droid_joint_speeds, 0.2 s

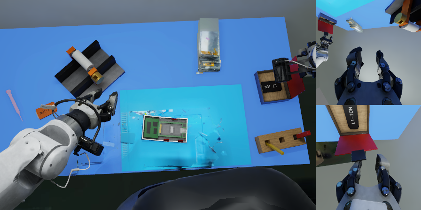R joints -125 52 87 -91 -38 -29 12, 458 -490 155, 25 -20 -95, 97 0 25, 40. L joints 19 -21 -12 -127 -175 -18 26, 433 118 245, 58 -55 -60, 60 79 -15, 37. Camera 191 26 1005, 25 -5 -97, -19 -98 0

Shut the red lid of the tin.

[-0.07, 0.00, 0.28, -0.01, 0.19, -0.20, 0.20, 0.66, 0.00, 0.00, 0.00, 0.00, 0.00, 0.00, 0.00, 0.70]
